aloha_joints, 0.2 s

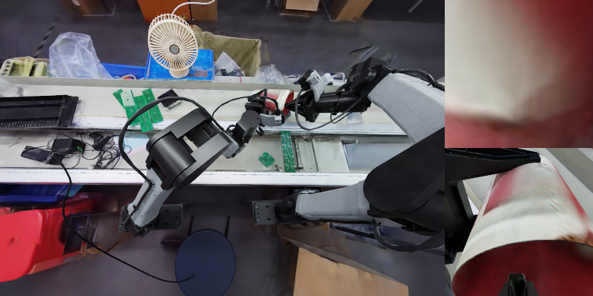R joints -25 98 71 -54 -45 -72, 352 -262 137, 41 60 -69, 79 -61 -5, 8. L joints -51 135 67 67 -17 63, 408 -195 96, 83 -56 -2, -27 -36 -89, 73. Camera 63 -1 559, 31 -4 -95, -4 -100 3
[-0.893, 2.354, 1.161, 1.169, -0.295, 1.094, 0.74, -0.440, 1.704, 1.240, -0.938, -0.794, -1.258, 0.08]

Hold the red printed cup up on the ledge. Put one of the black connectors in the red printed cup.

[-0.893, 2.354, 1.161, 1.169, -0.295, 1.093, 0.62, -0.403, 1.718, 1.208, -0.813, -0.787, -1.233, 0.00]
